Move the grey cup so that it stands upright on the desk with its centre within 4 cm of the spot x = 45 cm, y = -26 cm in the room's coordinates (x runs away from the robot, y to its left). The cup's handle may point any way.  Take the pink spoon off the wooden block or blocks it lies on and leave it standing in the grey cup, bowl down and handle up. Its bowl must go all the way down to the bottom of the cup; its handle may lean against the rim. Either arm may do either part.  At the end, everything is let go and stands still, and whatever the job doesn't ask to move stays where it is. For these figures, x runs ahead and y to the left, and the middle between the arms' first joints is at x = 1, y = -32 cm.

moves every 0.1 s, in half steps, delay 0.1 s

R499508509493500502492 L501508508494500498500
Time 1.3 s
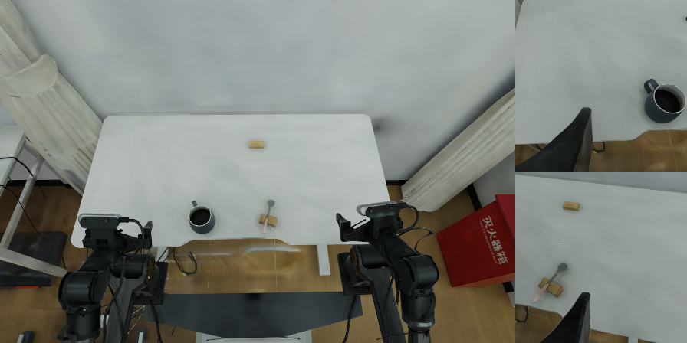C562 R569689321482563576598503521100 L424690315502565576600500497100

R497514515485500507492 L504514518488500496500
R492528529471502509487 L509530531476498492500
R487536538463504510491 L514542545468498489500
R480544545459508509487 L519552549464498488500
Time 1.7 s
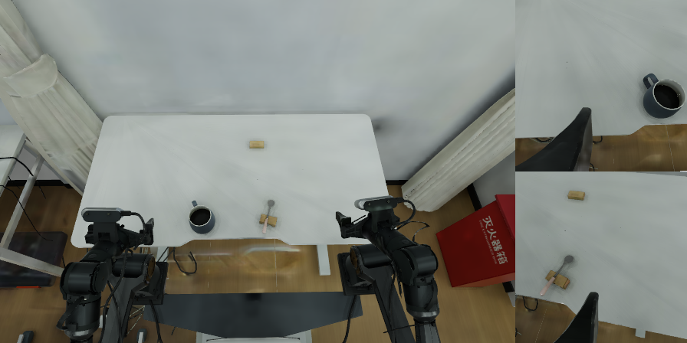C562 R567693324478572566597510520085 L425693319504573568600496498100

R474548546458508507490 L523556549461496489500
R464554546457508501487 L527560544461494492500
R452556542458510499491 L531562542461494492500
R465538531474512496495 L523544529475496494500
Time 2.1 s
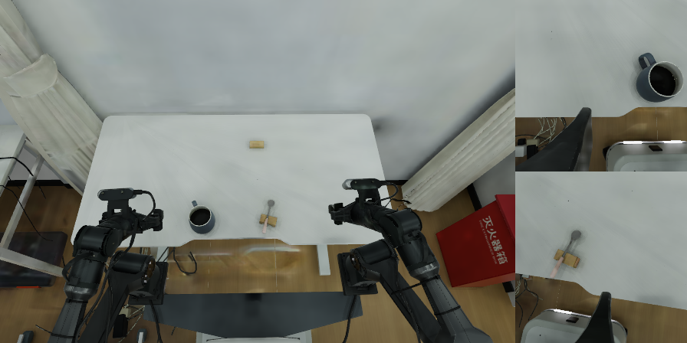C562 R563700329477585547597517515070 L428701325507585552600491501100

R463536530480512493491 L522542524478496496500
R452538529479510492491 L525546523477496498500
R446540530478510493495 L528548523475494497500
R437540528480510493490 L531550522474494498500
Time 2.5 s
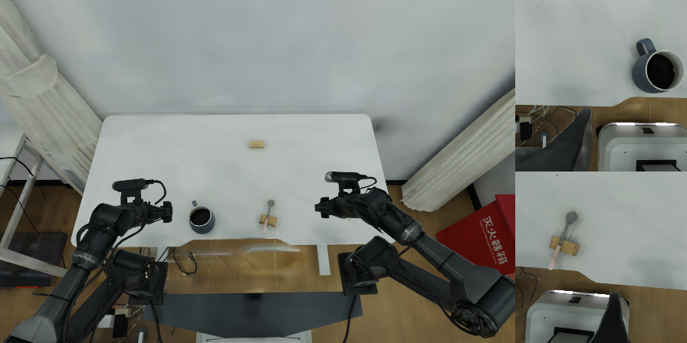C562 R556709333484593533599514506060 L432708329508591540599490505100

R432542525484510491491 L532554524474494501500
R429546523485510489495 L535554523474494501500
R451530519492508494500 L526534519486494499500
R451532513495508494491 L529534521486494499500
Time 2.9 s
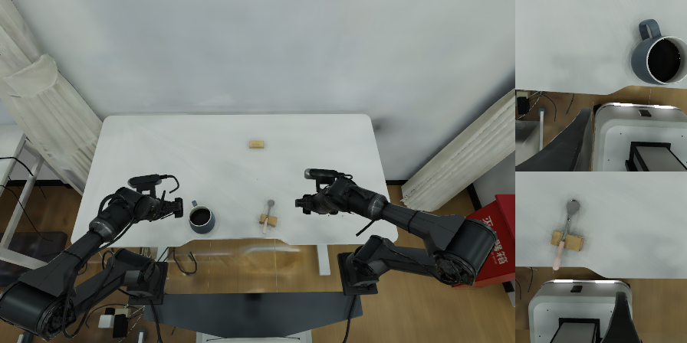C562 R546717335492597522600508499051 L436717332506597525599492510100

R443538510495508494491 L537542524483494500500
R431548509493512492495 L544554527480492500500
R451532509496508495500 L532536521487494501500
R451536506498508496494 L533538519489494502500
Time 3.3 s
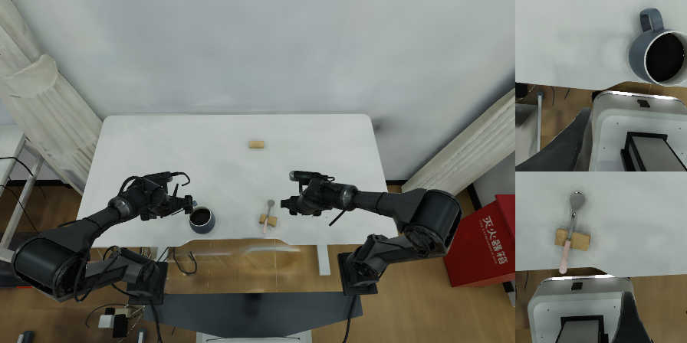C562 R538724336498598518600503494043 L441724335504599514599494514100

R446544503498508493494 L537544520487492501500
R436554500496510492500 L545556523486492502500
R453536503499508494500 L534538518492494501500
R454538499501508496500 L534538515492494501500
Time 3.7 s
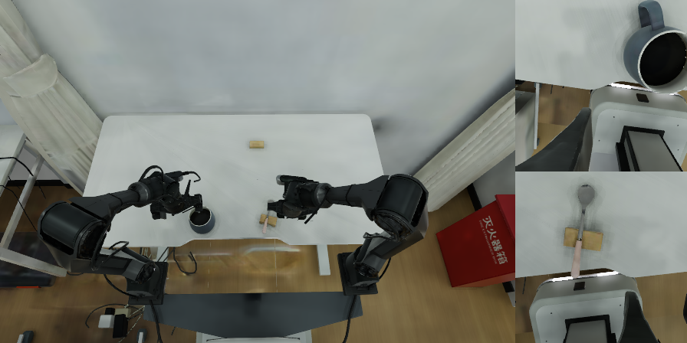C562 R530731336503599515599499489038 L447732338502600507598497518100

R450548493501510496500 L537546514490492503500
R441558492500512493500 L541556515488492503500
R456540495501508496500 L531540512493494502500
R461540496502508497500 L523528509497496500500
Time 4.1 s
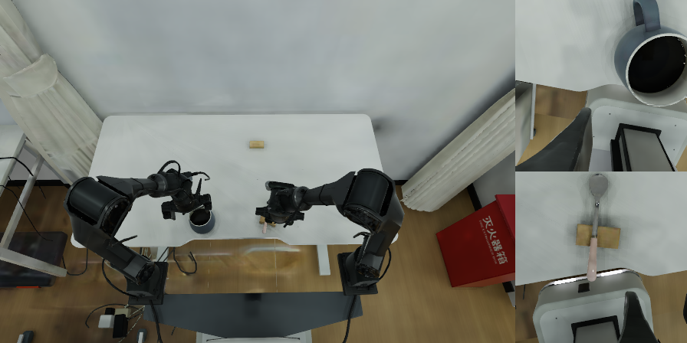C562 R522739334507599514599496484038 L452739340500600501598500522100

R463542493502508497500 L518520506497496500500
R461544492502510497500 L516520505
R466538492502508497500 L515518503
R472532494501506498500 L515514503497498500500
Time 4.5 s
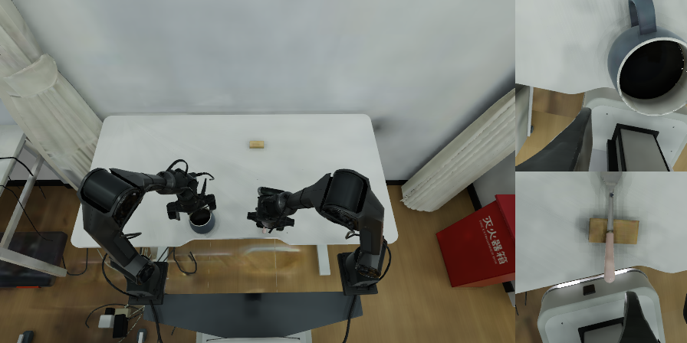C562 R517746332510598514598494479038 L454743341499600499597501524100

R478526496 L510510503
R482522497501504498500 L509506501
R484518498 L506502499
R486516499 L506502499
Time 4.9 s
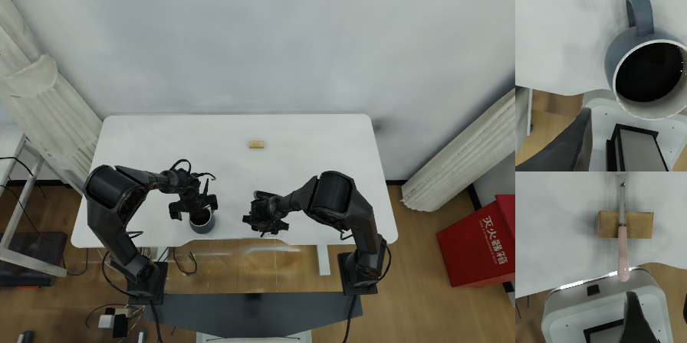C562 R513751331511598514597493476038 L455744341499600498597501524100

R487516498501502498500 L504502501
R487516498 L504502501
R488514499 L506502499
R492508501 L504502498
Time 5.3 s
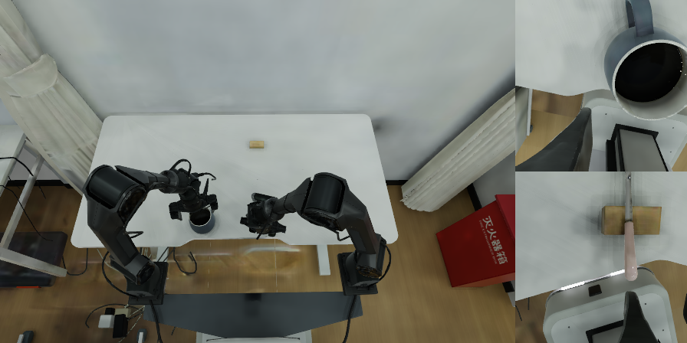C562 R512753330512598514596492475038 L455744341499600498597501524100

R493504502 L503502500
R496502502 L503502500
R496502502 L504502498
R496502502 L504502498
R496502502 L503502500
R496502502 L504502498
L504502498
R498502503 L503502500
L503502500
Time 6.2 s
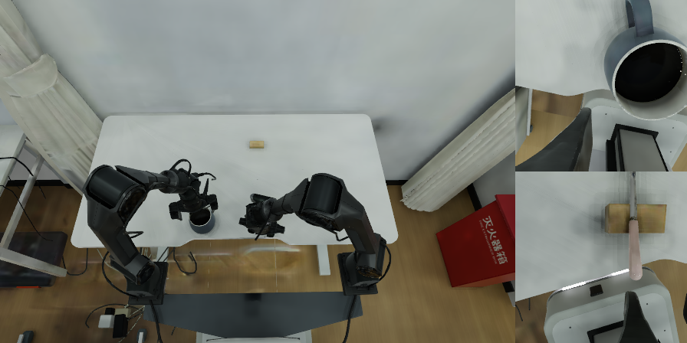C562 R511753330511598514596492475038 L455744341499600498597501524100

L504502498
L504502498
L503502500
L504502498
L504502498
L503502500
L504502498
L504502498
L504502498
L503502500
L504502498
L503502500
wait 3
R501516508 L505518504
R503532517 L507534510
R502550521501498498500 L507550510
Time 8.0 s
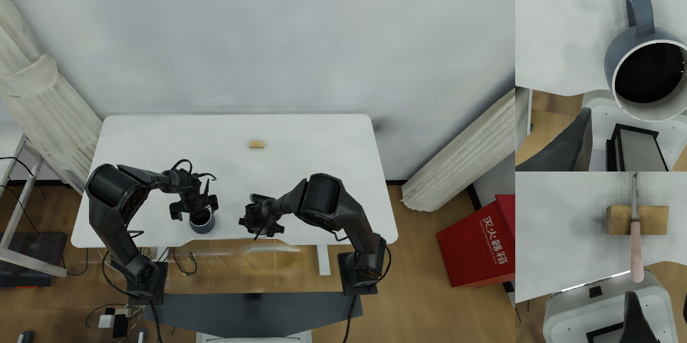C562 R511755331512598515597491475038 L455746341499600498597502524100

R500554524 L505554511
R498546523 L503548510
R499538519 L500540507
R498530513501500506500 L499534504
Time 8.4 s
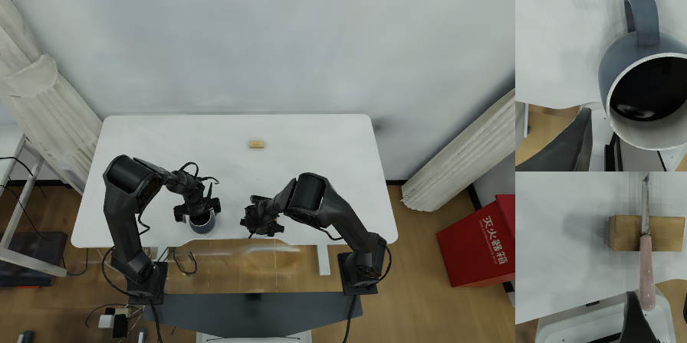C562 R512763334514598515597490477038 L456754342499600497597502524100

R497524510 L498528503
R497520508 L498524503
R501514506 L496516502
R501514506 L496516502
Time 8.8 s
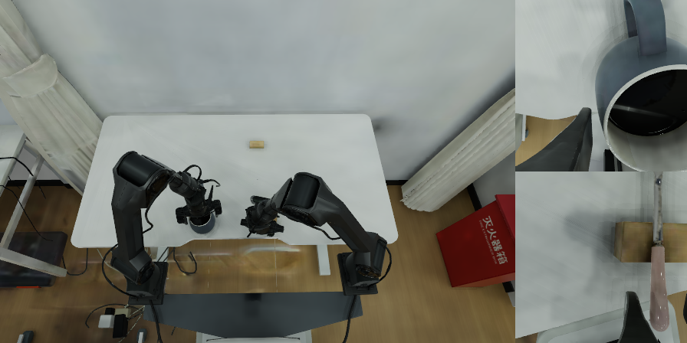C562 R512767335513598516597491477038 L457759343499600498597501524100

R499516504 L496516502
R499516504 L497518500
R499516504 L496516502
R498510506 L496510502
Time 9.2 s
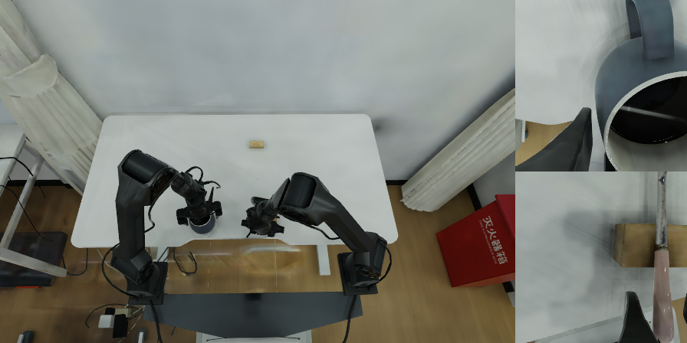C562 R513770335513598516597491477038 L457762342499600498597501523100

R496506505 L496506502
R496502505 L496502502
R498500503 L496502502
hold
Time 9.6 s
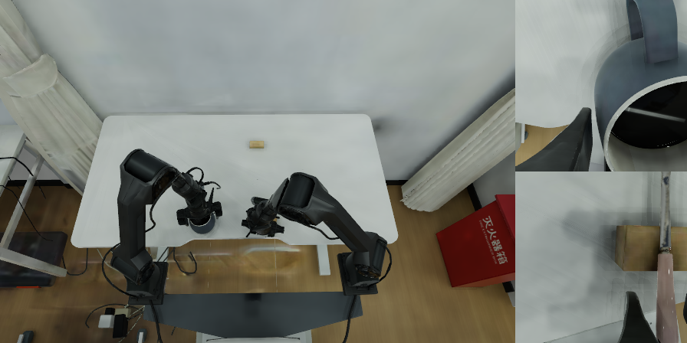C562 R512770336513598516597491477038 L457763343499600498597501523100

hold
hold
hold
hold
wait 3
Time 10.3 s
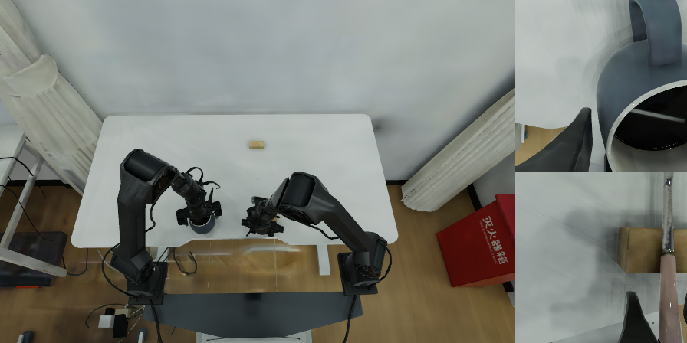C562 R512771336512598516597492477038 L456763343499600498597501524100

R501500498498498499463 L500498500500500500460
R501500498498498499463 L500498500500500500460
R501500498500500500478 L500500500500500500460
R501500498500500500490 L500500500500500500460
